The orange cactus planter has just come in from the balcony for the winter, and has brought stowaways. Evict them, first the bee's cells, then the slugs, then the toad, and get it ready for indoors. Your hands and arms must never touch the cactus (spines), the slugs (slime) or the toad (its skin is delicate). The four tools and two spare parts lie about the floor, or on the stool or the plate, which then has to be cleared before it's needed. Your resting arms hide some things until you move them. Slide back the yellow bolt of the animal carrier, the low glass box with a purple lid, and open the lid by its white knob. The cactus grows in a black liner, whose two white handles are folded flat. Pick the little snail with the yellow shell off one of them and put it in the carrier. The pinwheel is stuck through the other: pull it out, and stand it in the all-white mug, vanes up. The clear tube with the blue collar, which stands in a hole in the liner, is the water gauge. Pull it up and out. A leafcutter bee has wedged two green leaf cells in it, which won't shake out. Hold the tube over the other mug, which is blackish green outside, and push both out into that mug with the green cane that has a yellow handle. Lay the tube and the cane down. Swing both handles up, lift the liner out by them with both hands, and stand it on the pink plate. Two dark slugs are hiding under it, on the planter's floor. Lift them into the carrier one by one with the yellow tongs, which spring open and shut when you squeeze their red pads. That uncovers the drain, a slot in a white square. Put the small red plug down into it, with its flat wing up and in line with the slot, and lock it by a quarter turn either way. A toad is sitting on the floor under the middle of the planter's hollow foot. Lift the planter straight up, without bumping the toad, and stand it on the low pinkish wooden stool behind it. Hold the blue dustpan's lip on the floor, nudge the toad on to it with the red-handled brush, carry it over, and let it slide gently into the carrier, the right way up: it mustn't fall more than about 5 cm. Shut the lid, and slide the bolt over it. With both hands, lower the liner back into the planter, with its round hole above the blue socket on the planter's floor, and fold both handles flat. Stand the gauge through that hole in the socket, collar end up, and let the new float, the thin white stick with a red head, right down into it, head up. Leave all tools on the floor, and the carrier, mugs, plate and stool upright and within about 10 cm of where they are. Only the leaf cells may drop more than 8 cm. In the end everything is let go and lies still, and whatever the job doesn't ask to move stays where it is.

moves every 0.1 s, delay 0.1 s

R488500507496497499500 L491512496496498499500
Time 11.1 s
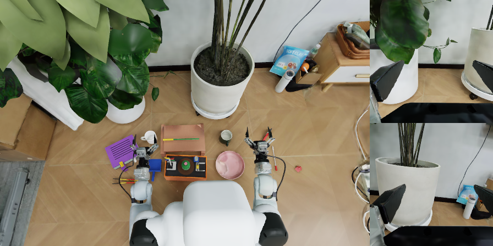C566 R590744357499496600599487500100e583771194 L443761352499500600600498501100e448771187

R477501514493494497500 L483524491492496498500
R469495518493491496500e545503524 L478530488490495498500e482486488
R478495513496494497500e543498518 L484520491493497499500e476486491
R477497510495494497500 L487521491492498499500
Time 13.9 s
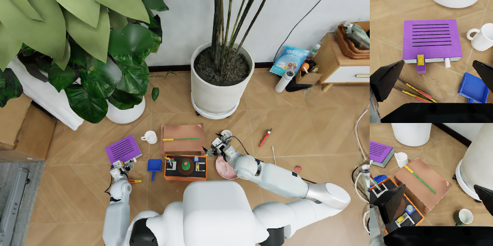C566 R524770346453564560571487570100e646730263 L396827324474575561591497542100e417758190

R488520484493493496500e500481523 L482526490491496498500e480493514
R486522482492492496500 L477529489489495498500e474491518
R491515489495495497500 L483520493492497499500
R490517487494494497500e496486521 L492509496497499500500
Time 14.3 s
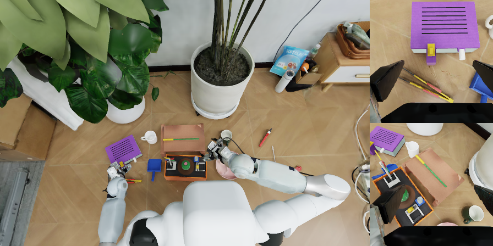C566 R519778340451571550564491577100e645725271 L389836320473582550588500547100e410755195

R487522481492493496500e494482527 L499502500e482484504
R487522482492492496500 Le476479506
R492514489495495497500 L499502498
R495512492496496498500 L500503497
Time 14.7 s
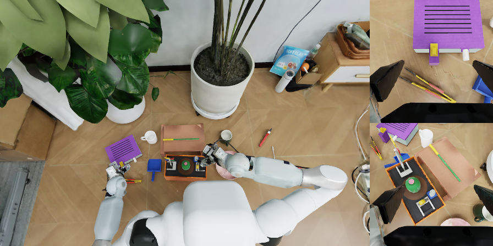C566 R514786333450578537556497583100e643720279 L389836321473582551589500546100e404750197

R494512491496496498500e494490516 L500501498e483483506
R494512491496496498500e493489517 Le478478508
R495509493497497498500 L500501498
R496508495497498498500 L501503497
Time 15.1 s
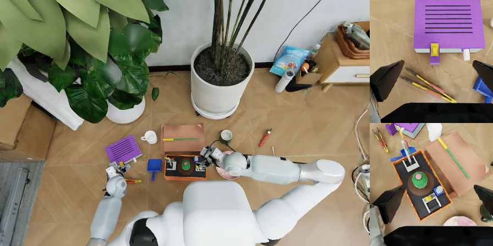C566 R512790329450581530551500586100e641717284 L389836321473582550589500547100e399745199

R497507496498498498500 L500501499e489488506
R498506497499498499500e495485513 Le486485507
R498506496498498499500e495482514
R499506497498498498500 L501502497
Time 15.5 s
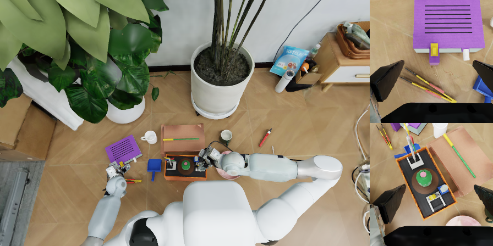C566 R510793326450583526549502587100e639715288 L389836321473582551589500546100e396742200

R498505498 L500501498
R499503498 Le493492504
Re498491505 Le493492504
Re498491505
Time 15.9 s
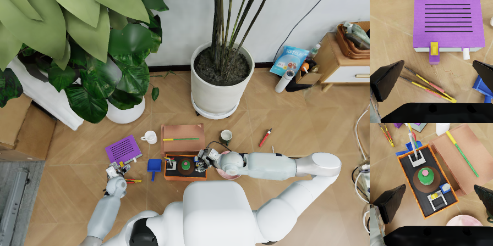C566 R509794325450583525548503588100e638713290 L389836321473582551589500546100e395741201

L501502498
hold
hold
hold
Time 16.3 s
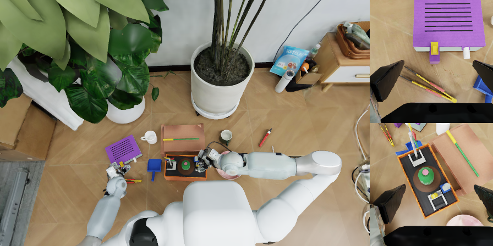C566 R510794325451583525548502588100e638712291 L389837320473582550589500546100e395741202

hold
L497514505500500500494
L494527510500499500494
L492535512500499500488
L495524508500499500488
L495524508499499500488
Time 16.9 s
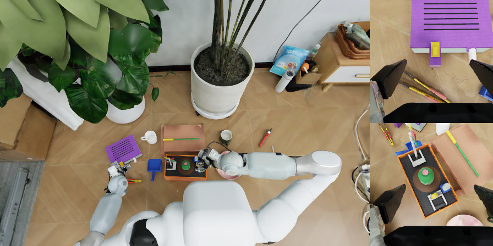C566 R510794325451583525548502588100e638712291 L387847323473582550588501547089e396747207

L494529513500499500488
L493534513500499499488
L493529511500499499488
L492522512500500500488
